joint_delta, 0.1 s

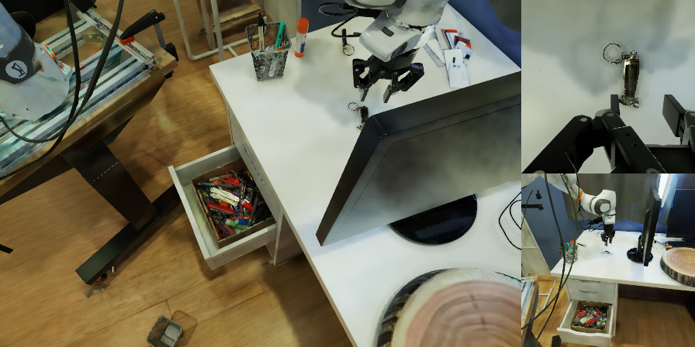R joints 61 58 -27 -76 30 128 82, 491 -546 87, 0 0 -100, 59 -81 0, 46. Camera -42 -685 662, 34 31 -89, 66 -75 0

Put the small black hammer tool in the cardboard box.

R497521509505506520501499
